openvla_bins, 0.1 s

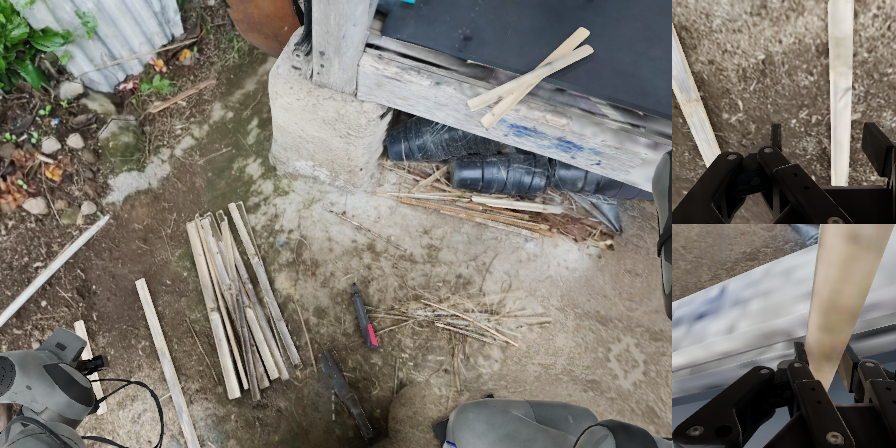R 684 -113 846, 40 3 92, -66 -68 31, 27. L -572 338 1108, -6 26 96, -95 29 -14, 61. Camera 1271, 0 -41 -91

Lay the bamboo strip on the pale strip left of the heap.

109 131 121 127 120 112 0 141 118 119 128 133 139 176
